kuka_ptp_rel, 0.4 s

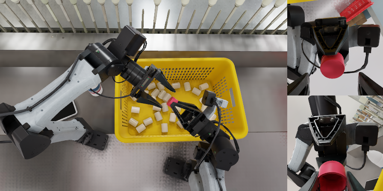R joints 5 45 10 72 -64 96, 169 -66 318, 26 93 27, 53 9 -84, 31. L joints -26 75 73 -52 70 -94, 177 -29 334, -24 -93 -28, 77 -35 53, 58. Camera -1 -7 830, 31 7 -95, 32 -95 3

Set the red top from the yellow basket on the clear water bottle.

R: GRIP(23.2)
L: PTP_REL {A1 -2.69, A2 -0.87, A3 -2.67, A4 7.42, A5 -1.64, A6 -5.98}
L: GRIP(57.4)
